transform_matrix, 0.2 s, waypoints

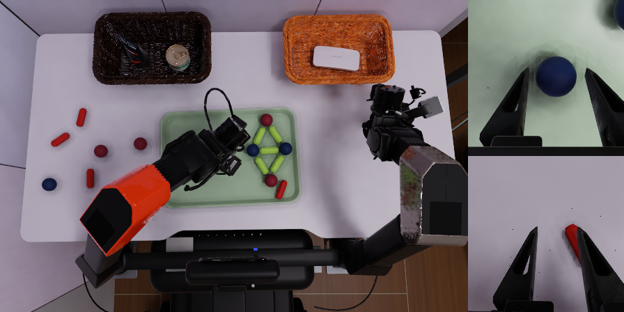R 377 -474 65, 34 -76 -55, -94 -33 -12, 35. L 280 20 32, 22 -17 -96, -62 -79 0, 50. Camera 145 -2 874, 15 -1 -99, -2 -100 0
right matrix: 0.086 -0.935 0.343 0.377 -0.555 -0.331 -0.763 -0.474 0.828 -0.125 -0.547 0.065; gripper: 0.035
left matrix: 0.754 -0.619 0.219 0.280 -0.595 -0.785 -0.170 0.020 0.277 -0.002 -0.961 0.032; gripper: 0.050

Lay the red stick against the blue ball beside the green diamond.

right matrix: 0.049 -0.922 0.385 0.377 -0.540 -0.349 -0.766 -0.475 0.840 -0.170 -0.515 0.077; gripper: 0.036
left matrix: 0.742 -0.621 0.252 0.280 -0.584 -0.784 -0.213 0.019 0.330 0.011 -0.944 0.059
